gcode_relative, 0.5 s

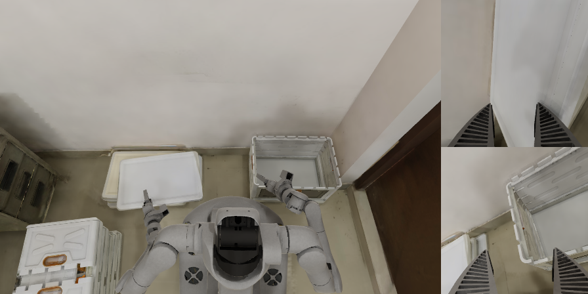R 405 -182 418, 63 24 -73, -17 -88 -44, 99. L 370 515 226, 80 38 -45, -41 -19 -89, 68. Camera -176 36 1725, 51 2 -86, 2 -100 -2

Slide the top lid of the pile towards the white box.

T1 G91 G1 X2.3 Y23.6 Z0.9 A4.0 B2.2 C-0.9 S100.2
T2 G91 G1 X-8.5 Y-28.7 Z-0.4 A0.0 B0.0 C-3.8 S69.7
